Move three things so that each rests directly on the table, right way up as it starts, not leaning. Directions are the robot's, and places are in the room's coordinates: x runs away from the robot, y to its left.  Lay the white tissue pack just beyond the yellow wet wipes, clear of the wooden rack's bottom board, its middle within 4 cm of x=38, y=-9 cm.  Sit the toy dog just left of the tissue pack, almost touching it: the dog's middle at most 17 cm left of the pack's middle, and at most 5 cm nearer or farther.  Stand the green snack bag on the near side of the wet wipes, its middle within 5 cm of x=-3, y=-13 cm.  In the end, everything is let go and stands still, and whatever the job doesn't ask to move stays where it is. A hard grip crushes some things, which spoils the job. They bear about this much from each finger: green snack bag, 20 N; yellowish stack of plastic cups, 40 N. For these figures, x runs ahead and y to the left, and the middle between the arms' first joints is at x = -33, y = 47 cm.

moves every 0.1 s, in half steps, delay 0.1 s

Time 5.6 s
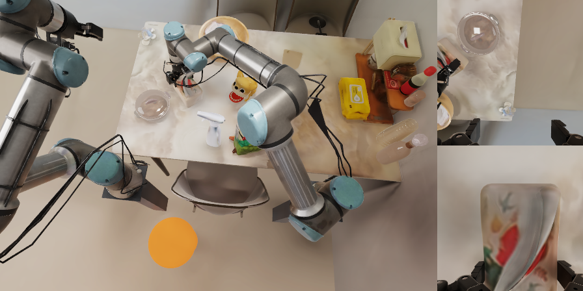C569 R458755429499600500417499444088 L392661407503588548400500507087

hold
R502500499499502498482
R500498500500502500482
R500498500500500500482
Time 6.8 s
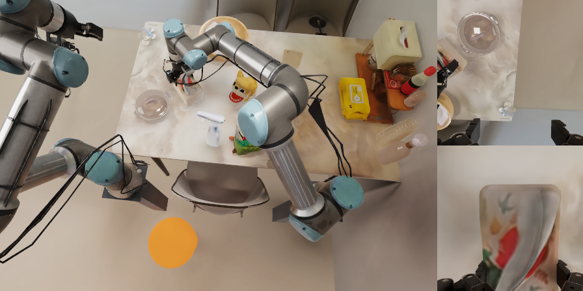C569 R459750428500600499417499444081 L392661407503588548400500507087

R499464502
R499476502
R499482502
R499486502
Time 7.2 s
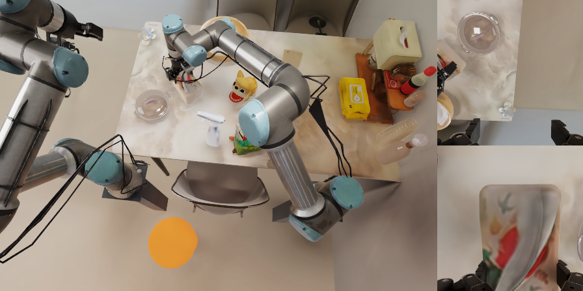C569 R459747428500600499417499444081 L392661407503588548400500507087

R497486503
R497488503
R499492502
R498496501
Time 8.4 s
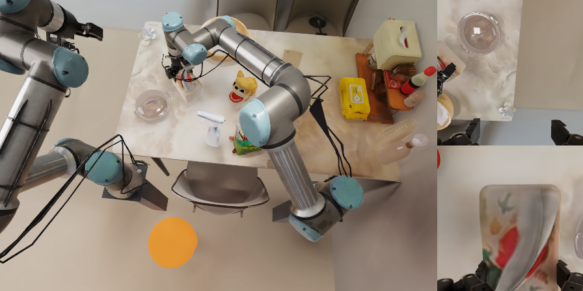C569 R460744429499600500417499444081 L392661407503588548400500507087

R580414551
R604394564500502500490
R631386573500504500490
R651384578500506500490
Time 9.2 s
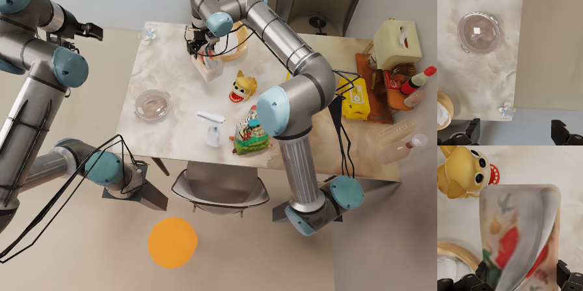C569 R487722444499600500415499447081 L392661407503588548400500507087

R709466565499518498490
R713482562499518498490
R716494559500520500490
R718502557500520500490
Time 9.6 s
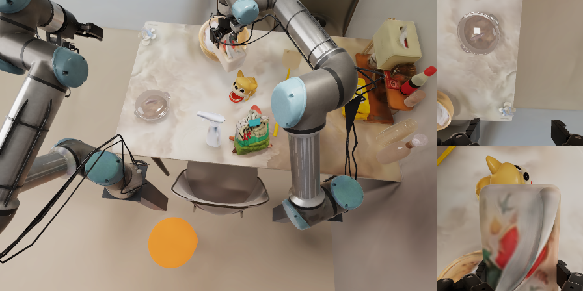C569 R514716454500600500411500454081 L392661407503588548400500507087

R717506555500522500490
R716510553500522500490
R716510553500522500490
R718512552500522500490
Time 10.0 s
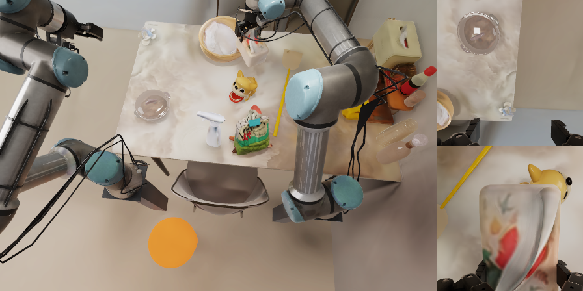C569 R540717461500600501407500462081 L392661407503588548400500507087

R719512554500522500490
R719512554498522501490
R719512554498522501490
R718512552498522501490
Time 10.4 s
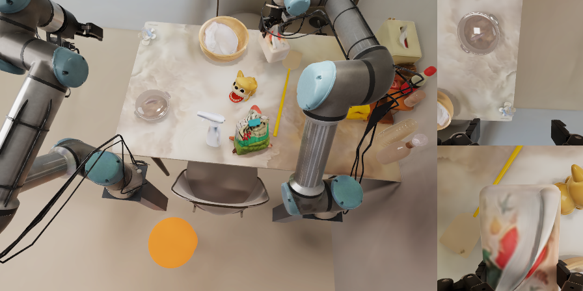C569 R567718468500600501404500471081 L392661407503588548400500507087

R716512553498522501490
R717514555498522501490
R717514555500522500490
R717514555500522500490
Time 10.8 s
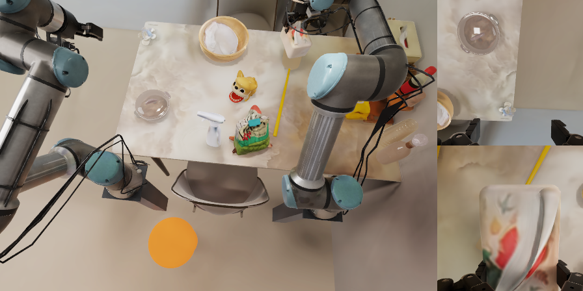C569 R593719474500600501402500480081 L392661407503588548400500507087

R717520548500522500490
R720526542498524501490
R717544524498524501490
R715558508498526501490
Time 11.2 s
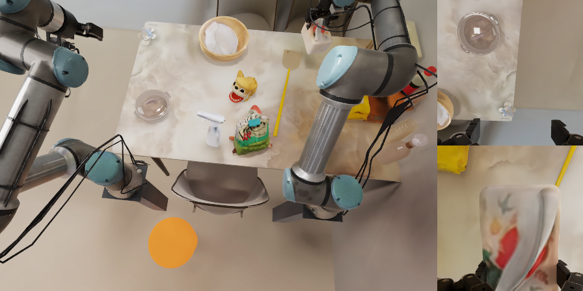C569 R619721480500600501401500489081 L392661407503588548400500507087

R707578485498528501490
R700594468500530500490
R684606454498530501490
R673612444498530501490
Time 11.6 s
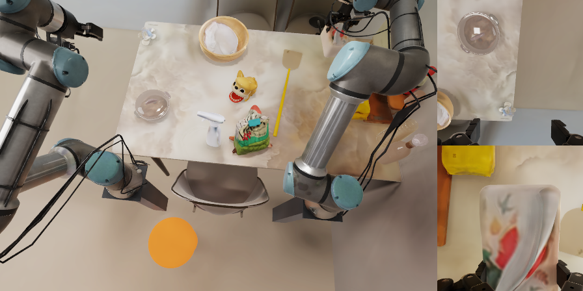C569 R644729479500600501400500501081 L392661407503588548400500507087

R636618450498524501490
R605624458498518501490
R567616470498512501490
R539606482500506500490
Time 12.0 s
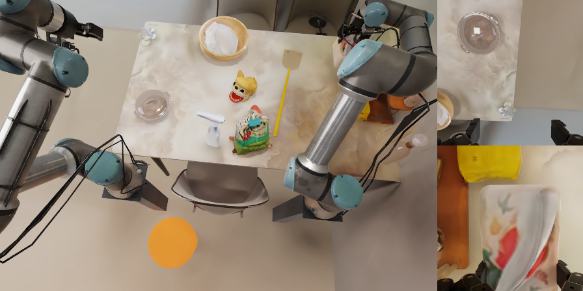C569 R659742474500600501401500510081 L392661407503588548400500507087

R520586489
R511568493
R505548495
R503532495
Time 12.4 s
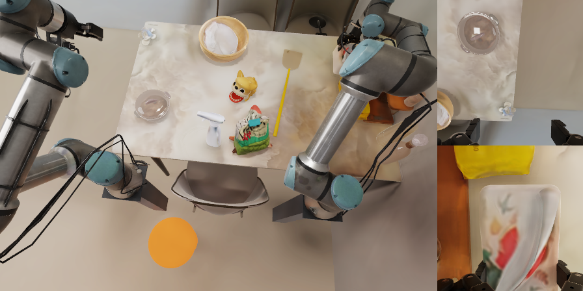C569 R662751473500600501401500511081 L392661407503588548400500507087

R501520496498502501514
R499514496498502501507
R499510496498502501507
R499508496498500501507
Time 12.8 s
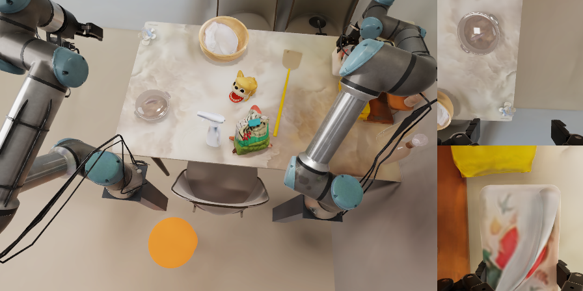C569 R662753472500600501401500512083 L392661407503588548400500507087

R499506498498500501505
hold
hold
hold
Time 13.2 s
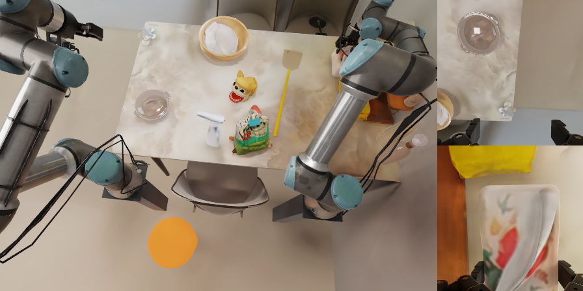C569 R662754472500600500401500512088 L392661407503588548400500507087

hold
R501496502
R501496502
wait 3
R500498500494500502500
R500498500488500501500
R499498498472500503500
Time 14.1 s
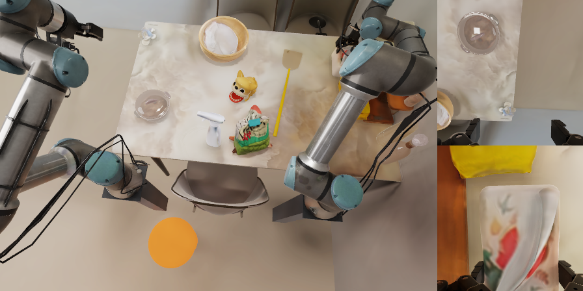C569 R662754472500600499401500512088 L392661407503588548400500507087

R498500494456500505500
R498498494442500507500
R498498492434500509500
R498498492440500508500
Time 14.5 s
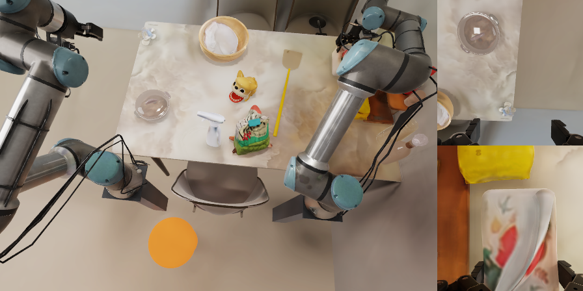C569 R662753472498599484401500512088 L392661407503588548400500507087

R497498490450500507500
R498498492472500503500
R498500494490500501500
R499500496514500498500
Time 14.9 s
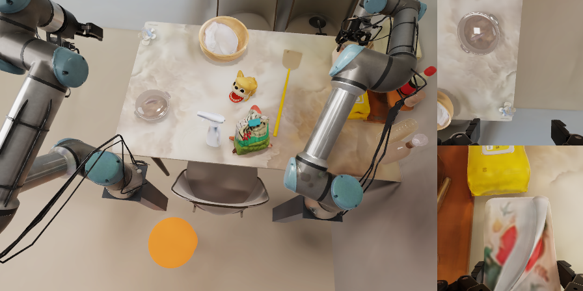C569 R662753471495593463401500512088 L392661407503588548400500507087

R498500501532500496500
R499494502552500495500
R501490502570500492500
R501490502574500491500
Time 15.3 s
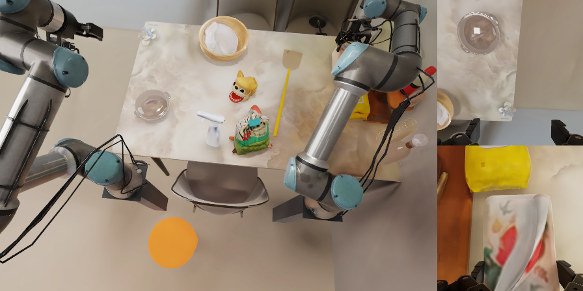C569 R662753472497597474401500512088 L392661407503588548400500507087

R500488500574500491500
R498476499560500492500
R498464499546500494500
R497458497530500496500
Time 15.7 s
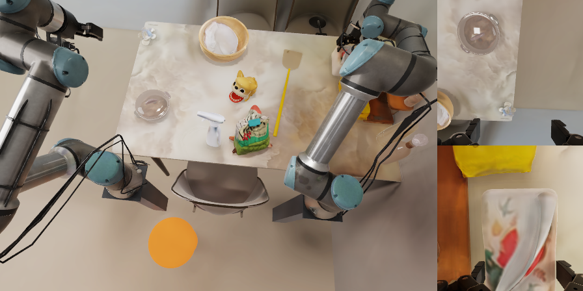C569 R662751473501600507401500512088 L392661407503588548400500507087

R499456496518500497500
R499468496510500499500
R499478498
R499488498
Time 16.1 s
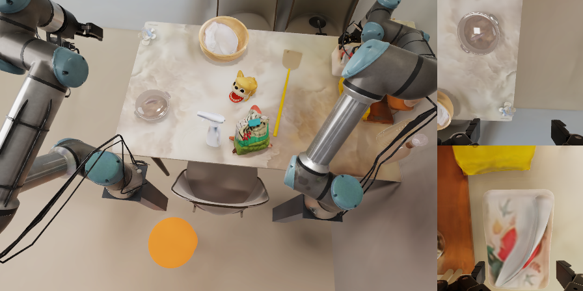C569 R662746473502599514401500512088 L392661407503588548400500507087

R499494498
hold
hold
hold
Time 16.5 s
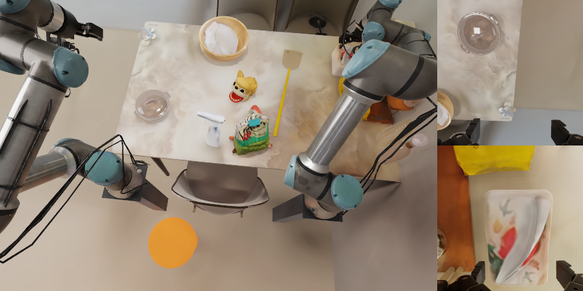C569 R662745472501599515401500512088 L392661407503588548400500507087

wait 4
R491498498498502501500
R480494495496502501500
R449484487493508504500
R423474481489510505500
R382462469482516509500
R351454461476522512500
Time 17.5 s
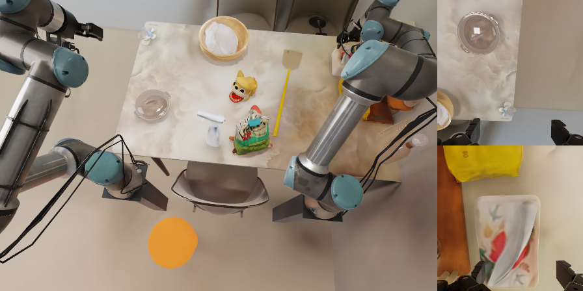C569 R655743471500599511401498515088 L392661407503588548400500507087

R324450451473526513500
R309444449469530516500
R297446444465532517500
R293450443463534518500
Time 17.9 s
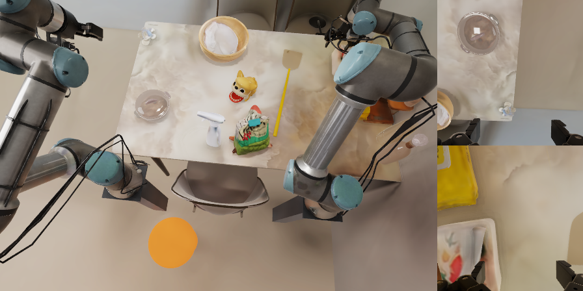C569 R634738465494600500404494527088 L392661407503588548400500507087

R290454439461536518500
R288458440459536519500
R285464439460538521500
R285468437458540521500
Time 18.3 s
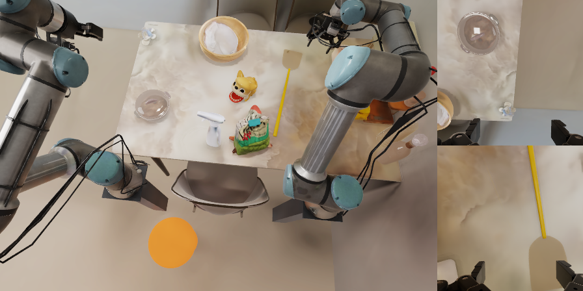C569 R609732458485598485409492542088 L392661407503588548400500507087

R285472437456540522500
R285476437456542522500
R284482435456542522500
R284486435456540522500
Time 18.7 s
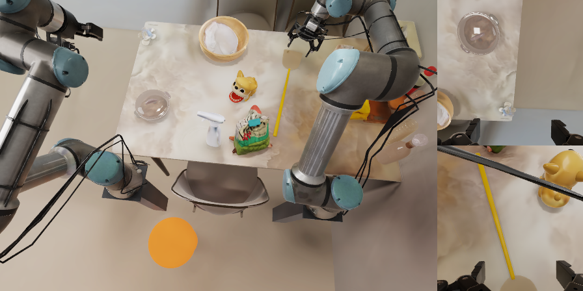C569 R583729450472592472419493558088 L392661407503588548400500507087

R291506429458538521500
R300526422461534518500
R327544423469528514500
R350558426474522511500
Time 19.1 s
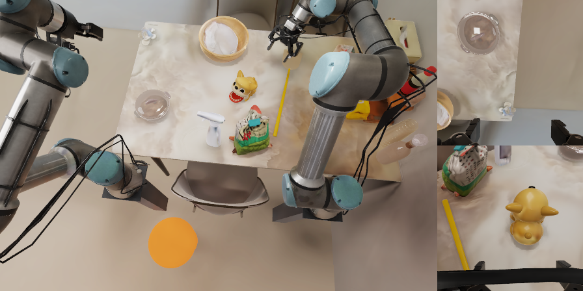C569 R558730442459583463429497571088 L392661407503588548400500507087

R392556442484514508500
R422550454489508505500
R453536471495504503500
R473522482
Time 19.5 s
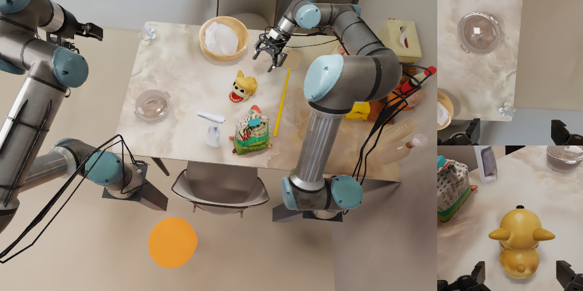C569 R545736435454579460433500575088 L392661407503588548400500507087

R485512490
R493506496
R495502497
hold
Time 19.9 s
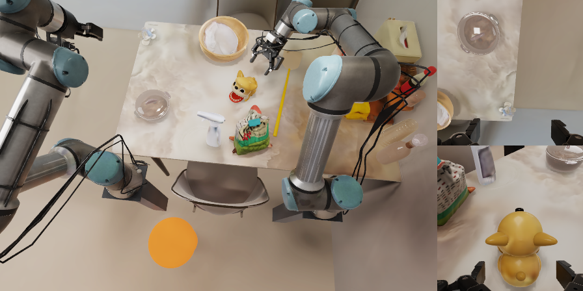C569 R544738434454579460434500575088 L392661407503588548400500507087

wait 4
R498510499
R493520498
R481546491500502500500
R469570483500504500500
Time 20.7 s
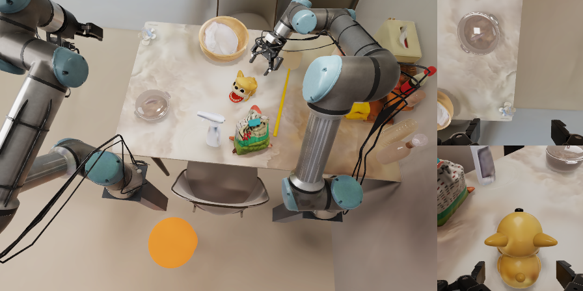C569 R543739433454579460434499575088 L392661407503588548400500507087

R460586475
R455594469
R453592463
R452590461
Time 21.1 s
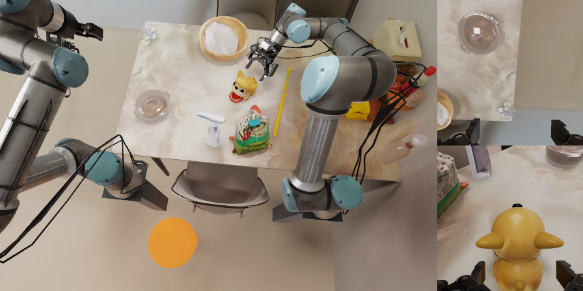C569 R538748430453579461435499576088 L392661407503588548400500507087

R460576465
R465564470
R473550476
R480538480
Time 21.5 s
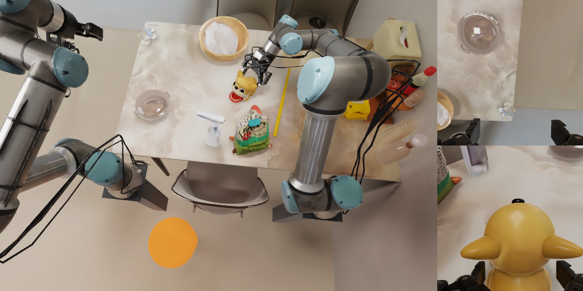C569 R533757427453579461435499576088 L392661407503588548400500507087

R486526487
R492518492
R497512495
R497508497
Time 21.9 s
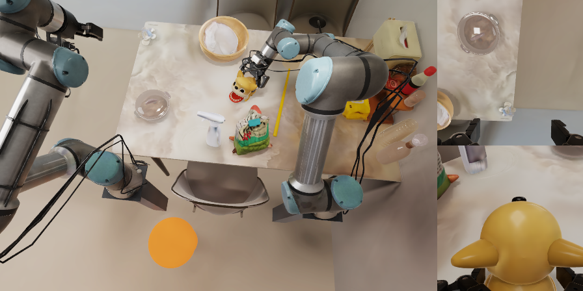C569 R532759425453579461435499576088 L392661407503588548400500507087

R499506498498500499474
R499506498498500499474
R499504498498500501474
hold
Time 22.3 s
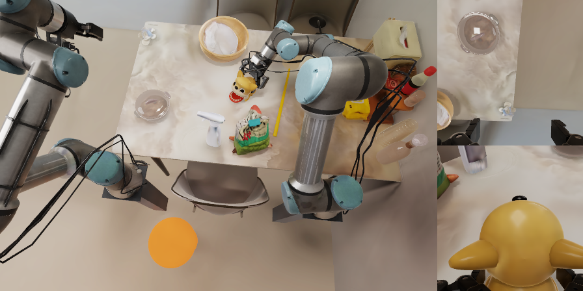C569 R531760425453579460435500576082 L392661407503588548400500507087

R501490502500500500480
R501482502500500500480
R501460502500500500480
R501440504
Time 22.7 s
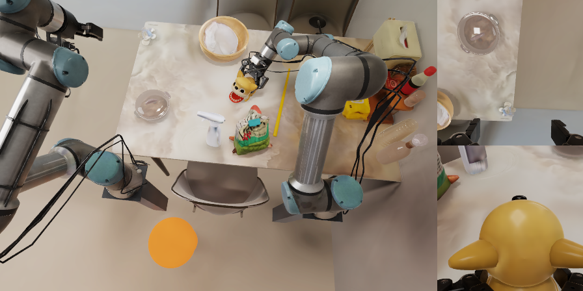C569 R531760424453579459435501576082 L392661407503588548400500507087

R501434504
R501436504
R501452502
R501466502
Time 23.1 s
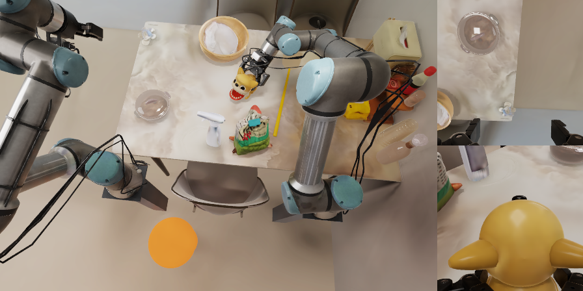C569 R531753425453579459435501576082 L392661407503588548400500507087

R501478502
R501486504
R501490504
R501492504
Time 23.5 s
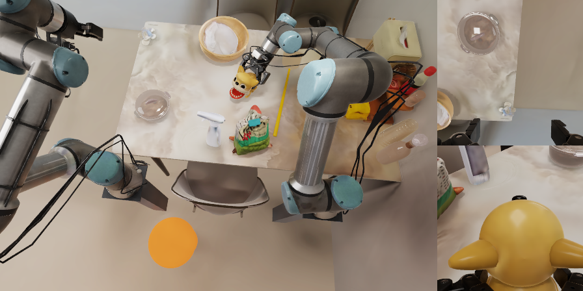C569 R531751425453579460435501576082 L392661407503588548400500507087

R501494502
hold
hold
hold
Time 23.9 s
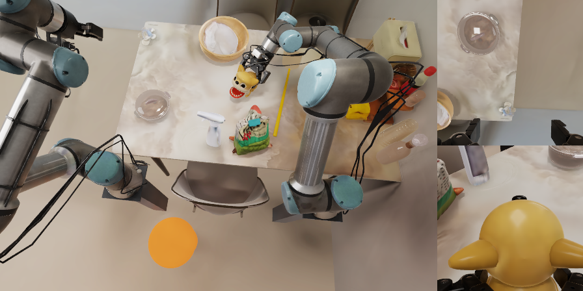C569 R531750425453579460435500576082 L392661407503588548400500507087

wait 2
R511500503500496500490
R520498507500494500490
R548490518500482500490
R574486528500474500490
R612476541500460500490
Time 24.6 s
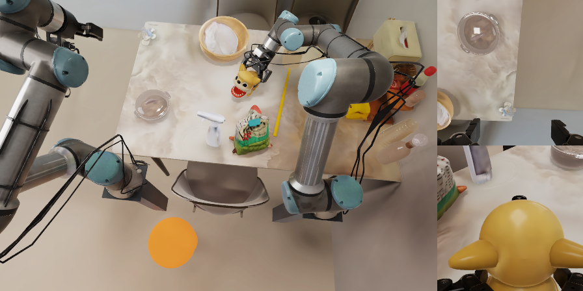C569 R535749426455579458432500573082 L392661407503588548400500507087

R644468551500448500490
R669464561500438500490
R685460567498430501490
R695464573498424501490
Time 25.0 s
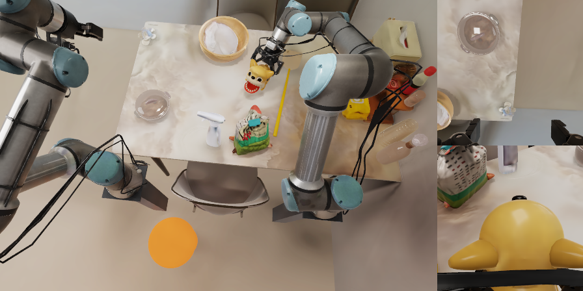C569 R553745433466580450417500556082 L392661407503588548400500507087

R702468575498418501490
R705474579498414501490
R705480581498408501490
R706488582498404499490
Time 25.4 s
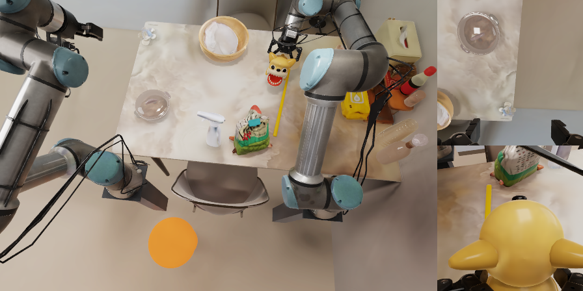C569 R577741443485580442403500525082 L392661407503588548400500507087

R706494584498400499490
R704500585498398499490
R705504587498396499490
R691526580498400499490
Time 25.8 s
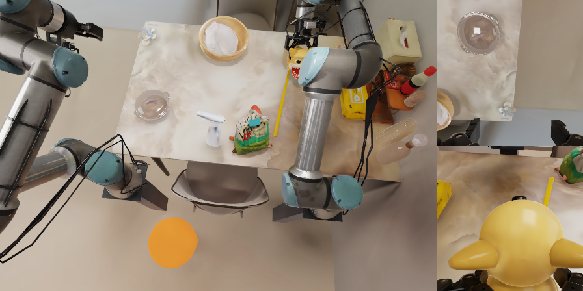C569 R602740453510580441401500483082 L392661407503588548400500507087

R679546575498404499490
R646572561498418501490
R617594546498432499490
R580596529498454499490
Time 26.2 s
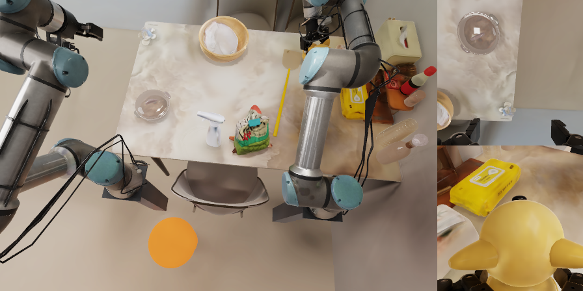C569 R622746462532580449415500447082 L392661407503588548400500507087

R548594516498472499490
R527578507498484501490
R513562501498492501490
R506544498
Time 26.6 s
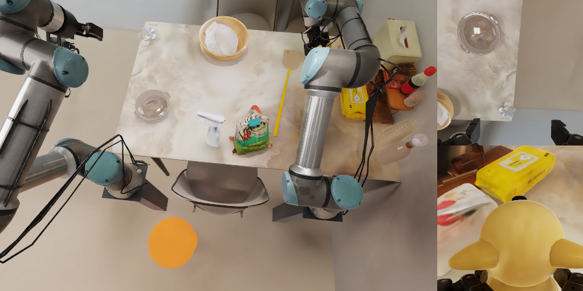C569 R628755464538579453422500438082 L392661407503588548400500507087

R501528498
R501518498498500501514
R499512498498500501505
R499508498498500501505
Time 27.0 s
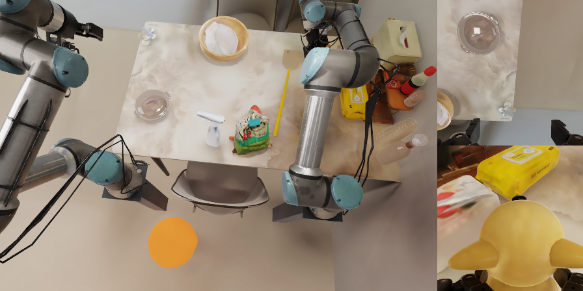C569 R628758464538579453422500437082 L392661407503588548400500507087

R499506498498500501505
R499504498500500500505
hold
hold
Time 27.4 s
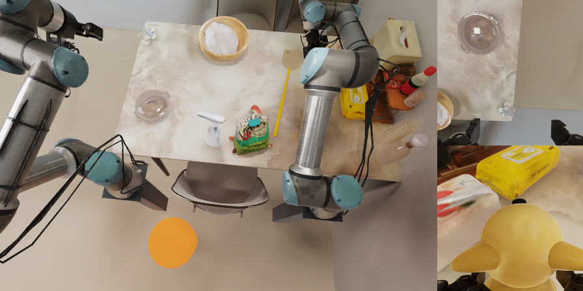C569 R628759464538579452422500437088 L392661407503588548400500507087

hold
hold
hold
hold
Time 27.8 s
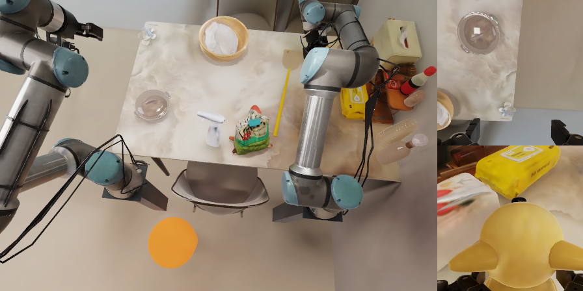C569 R628759463538579452422500437088 L392661407503588548400500507087

R501496502
R501496502
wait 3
R496490507
R491482513
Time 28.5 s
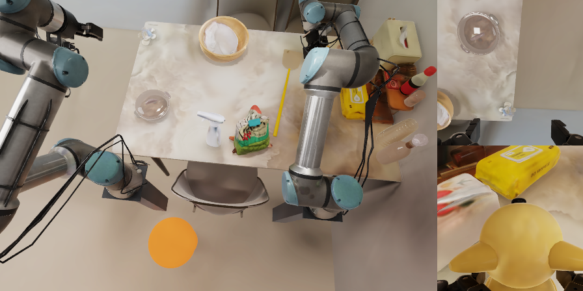C569 R628759464538579453422500437088 L392661407503588548400500507087

R478456526
R466436538
R465400532
R467368525
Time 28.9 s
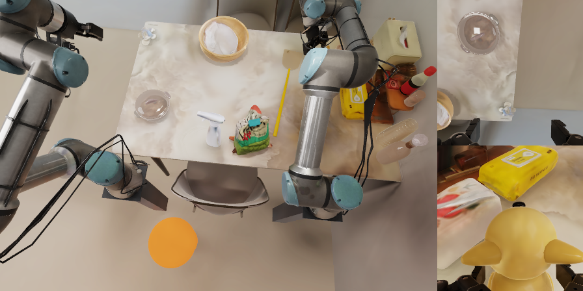C569 R626753467538579453422500437088 L392661407503588548400500507087

R456348489502492506461
R446338458505484511461
R427344418511476518461
R410354385516468523490
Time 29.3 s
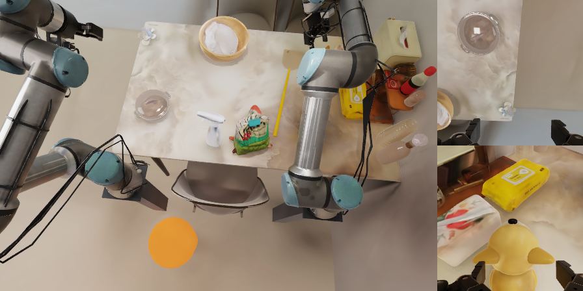C569 R620733466538581455425499434075 L392661407503588548400500507087

R394388356520462528474
R384416334523458531488
R377442321523454533500
R372458312526452535500
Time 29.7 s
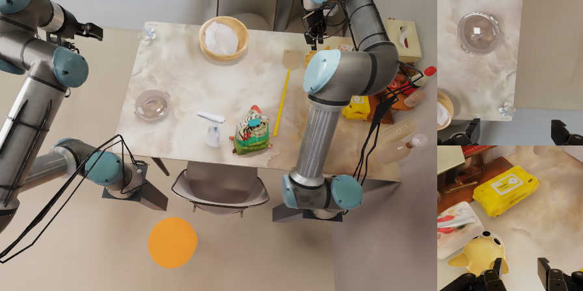C569 R608719449534589469436497423048 L392661407503588548400500507087

R371468308526450535500
R369472307526450537500
R369476307526450537500
R369476307526450537500
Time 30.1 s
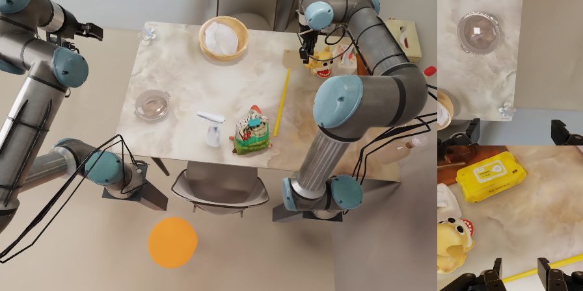C569 R592714427525596485453498411048 L392661407503588548400500507087

R369476307526450537500
R369476307526450535500
R369476307526450535500
R369476307526450535500
